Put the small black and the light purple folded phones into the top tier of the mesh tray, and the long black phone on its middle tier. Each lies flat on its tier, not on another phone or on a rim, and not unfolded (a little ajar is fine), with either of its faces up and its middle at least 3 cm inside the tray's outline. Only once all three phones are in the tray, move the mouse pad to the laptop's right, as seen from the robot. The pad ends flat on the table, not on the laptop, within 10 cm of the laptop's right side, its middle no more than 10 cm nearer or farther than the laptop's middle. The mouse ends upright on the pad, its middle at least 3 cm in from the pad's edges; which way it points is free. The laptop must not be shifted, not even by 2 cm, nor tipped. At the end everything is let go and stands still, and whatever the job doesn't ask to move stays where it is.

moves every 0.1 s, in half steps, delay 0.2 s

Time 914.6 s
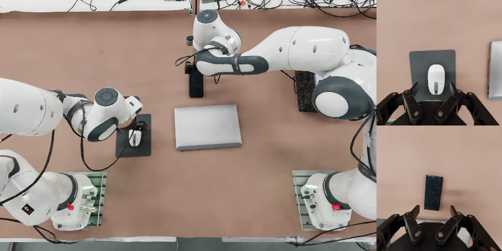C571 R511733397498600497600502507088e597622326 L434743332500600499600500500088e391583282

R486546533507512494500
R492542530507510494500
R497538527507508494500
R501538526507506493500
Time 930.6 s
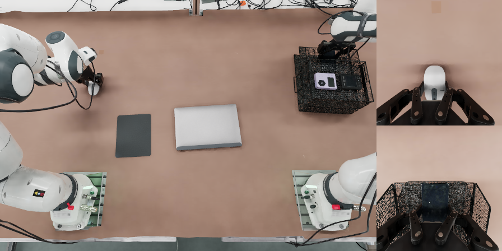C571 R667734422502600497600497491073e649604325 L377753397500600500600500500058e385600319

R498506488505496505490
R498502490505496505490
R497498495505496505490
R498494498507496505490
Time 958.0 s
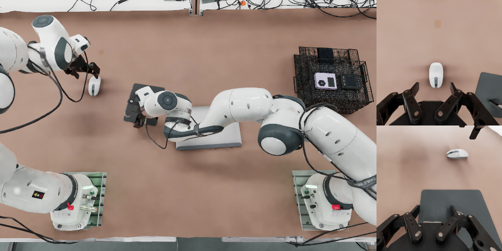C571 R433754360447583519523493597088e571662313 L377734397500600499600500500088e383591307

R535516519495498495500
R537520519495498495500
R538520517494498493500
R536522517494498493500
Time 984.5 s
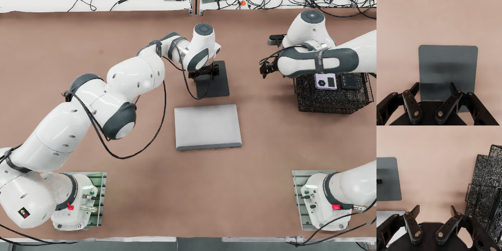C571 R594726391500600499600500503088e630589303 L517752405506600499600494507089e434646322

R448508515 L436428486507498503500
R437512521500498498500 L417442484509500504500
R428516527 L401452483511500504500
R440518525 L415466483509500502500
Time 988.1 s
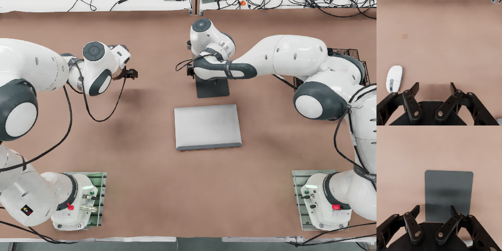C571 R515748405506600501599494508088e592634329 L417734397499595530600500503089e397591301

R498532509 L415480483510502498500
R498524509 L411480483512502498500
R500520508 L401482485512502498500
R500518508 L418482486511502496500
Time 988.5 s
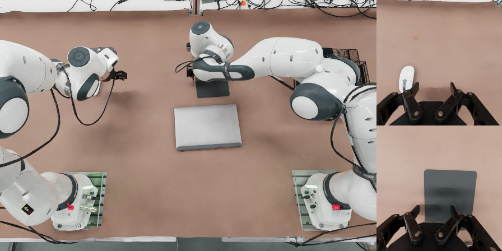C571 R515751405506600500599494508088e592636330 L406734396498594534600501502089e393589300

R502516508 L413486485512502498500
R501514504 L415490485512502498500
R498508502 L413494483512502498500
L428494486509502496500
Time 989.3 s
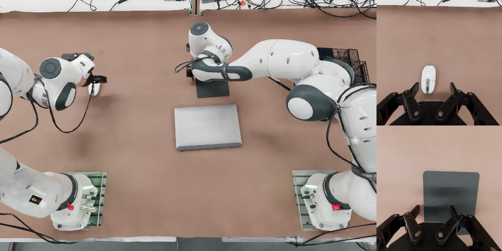C571 R515753407507600500599493508088e591640331 L383736393499592540600501501089e384590304

R503498495 L467524499506500499500
R503498495 L474524501506500501500
R503498495 L480520504506500501500
R503498495 L485518505506500501500
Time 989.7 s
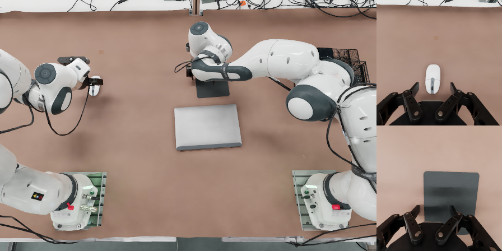C571 R515753407507600500599493508088e591640331 L379739392500591541600500501089e382591307

R503498495 L485518507
R503498495 L484518509
R503498495 L482514512
R501498496 L482508512
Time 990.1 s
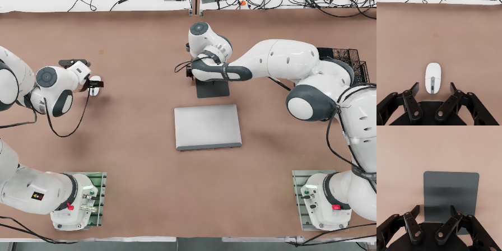C571 R515753407507600500599493508088e591640330 L379743391500591542600500500089e383593310

R502496498 L482502514
R502496500 L484498513506498501500
R502496500 L484496511506498501500
L484496511506498501500
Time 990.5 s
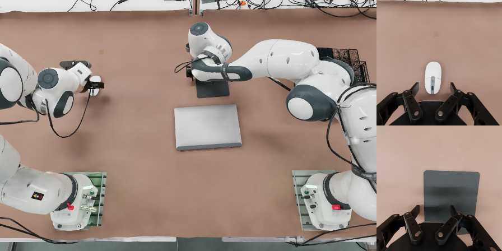C571 R515753406507600500599493508088e591640330 L379744391500591542600500500089e384594312

L484498509
L483500506
L487500505
L494500501
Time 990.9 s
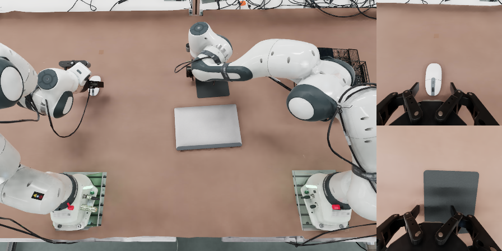C571 R515753406507600500599493508088e591639330 L378744393500590544600500500089e384595312

hold
hold
hold
hold
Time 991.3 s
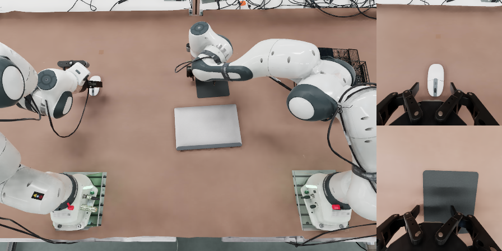C571 R515753406507600500599493508088e591639330 L377744393499590544600500501089e384595313

R498504500
R500512502
R500518502
R500522502
R499524504
R497526505
R495526507
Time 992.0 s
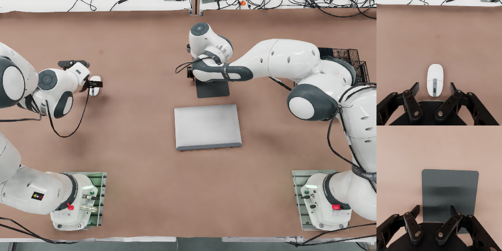C571 R516754406508600499599492508088e591639331 L377744393499590544600500501089e384595313

R494528509
R494528509
R494530511
R498530511
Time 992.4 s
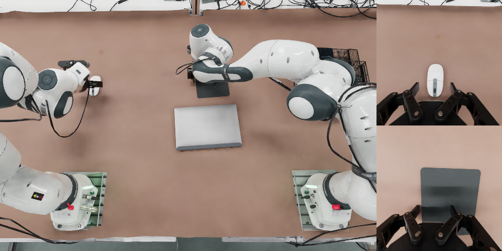C571 R516756405508600499599492508088e591639331 L377744393499590544600501501089e384595313

R502530512
R508532511502498500500
R517534511
R526534509
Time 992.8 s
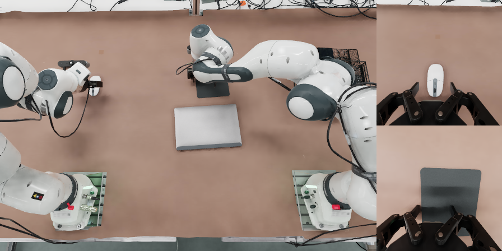C571 R516756406507600499599493508088e591640331 L377744393499590544600501501089e384595313

R534536505
R543532501
R551530498
R556524495501498496500
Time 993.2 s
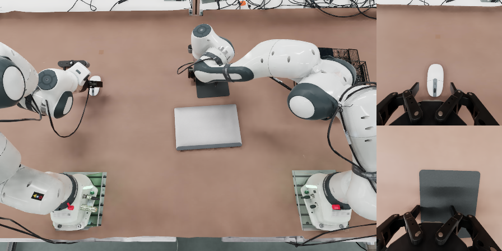C571 R517756407506600500600494507088e593638331 L377744393499590544600501501089e384595313

R558522494
R560520492
R560520492
R558524492
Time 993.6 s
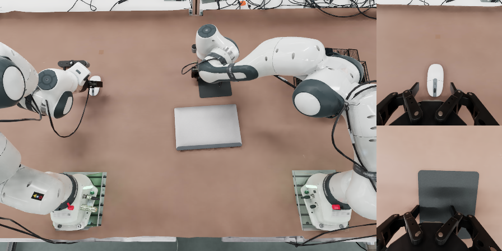C571 R522756407506600501600494507088e595635332 L377744393499590544600501501089e384595313

R558524494e516480501
R566526495
R568524494
R564528495499500494500
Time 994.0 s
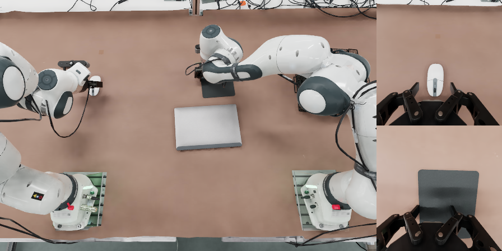C571 R526756407506600501600494507088e597632332 L377744393499590544600501501089e384595313

R560528496
R559530498
R561528500
R566528501
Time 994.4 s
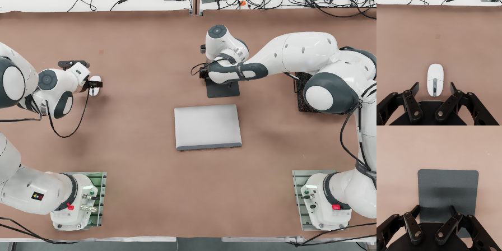C571 R531756406506600501600494507088e600629332 L377744393499590544600501501089e384595313

R567522501
R565518499e516482501
R571520500
R569520500
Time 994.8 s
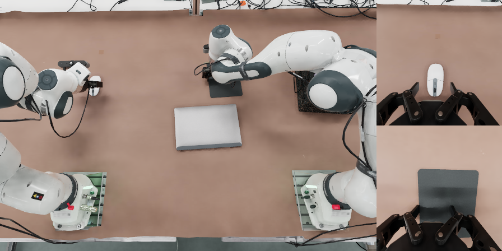C571 R536756406506600501600494506088e602627332 L377744393499590544600501501089e384595313

R564518501
R560522502
R558526503
R558528503
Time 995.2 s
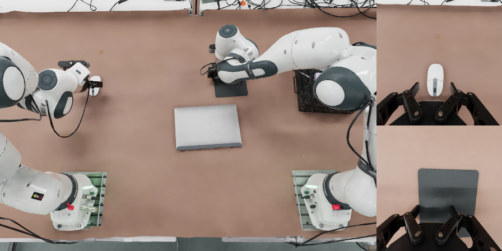C571 R542756406507600501600493506088e605624332 L377744393499590544600501501089e384595313

R558528503
R562528504
R566528505
R575530505
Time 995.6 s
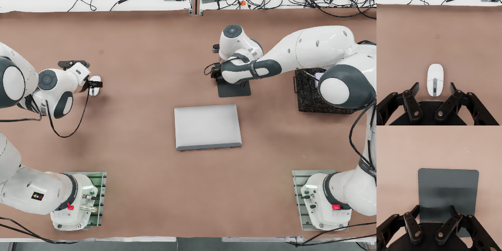C571 R545756406506600501600494507088e607622332 L377744393499590544600501501089e384595313

R574530503
R566524501
R561526500
R561526500
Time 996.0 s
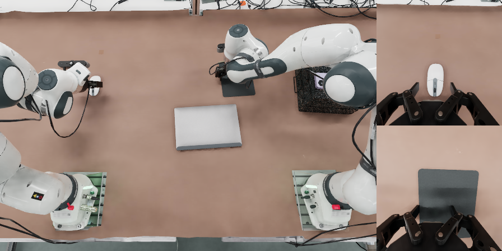C571 R552756407506600502600494506088e609620332 L377744393499590544600501501089e384595313

R567530501
R574526503498500498500
R583524506
R578522502e514490499
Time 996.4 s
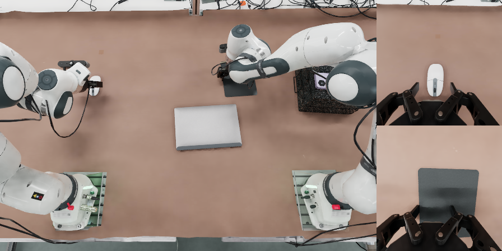C571 R555756407506600502600494507088e611619332 L377744393499590544600501501089e384595313

R565520499e508492498
R556516497
R552512496
R559516500
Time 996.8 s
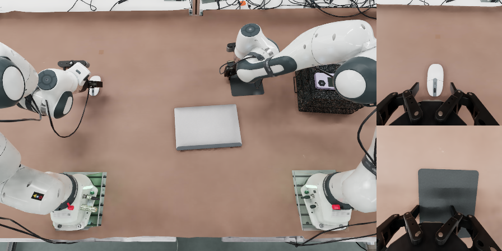C571 R562756408506600502600493507088e614617332 L377744393499590544600500501089e384595313

R570514502e512490498
R564518503e508494498
R551516502
R540518498
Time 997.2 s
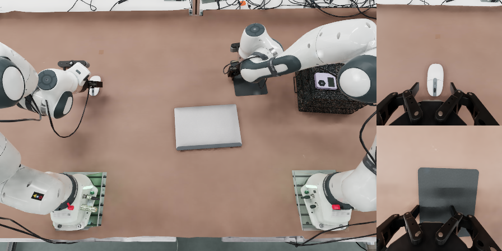C571 R568756408507600502600493507088e616615331 L377744393499590544600500501089e384595312

R536522499
R536526499
R539524500
R539522500
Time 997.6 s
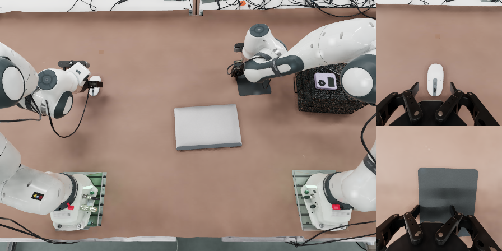C571 R571756408507600502599493507088e617614331 L377744393499590544600500501089e384595312

R535522499
R528520498
R524516499
R522516500
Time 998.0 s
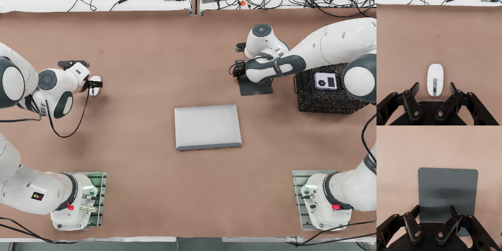C571 R573756408507600502599493507088e617614331 L377744393499590544600500501089e384595312

R500500500500500500500
hold
hold
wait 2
R503500504e502502502
